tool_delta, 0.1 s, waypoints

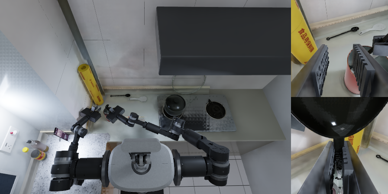R -307 1256 649, -75 25 61, 63 0 78, 7. L -382 1233 641, 37 46 81, 91 -1 -41, 26. Camera 1444, 1 85 52, 100 -2 0

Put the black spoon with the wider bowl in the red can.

R497500501500500502493 L500500500500500500499
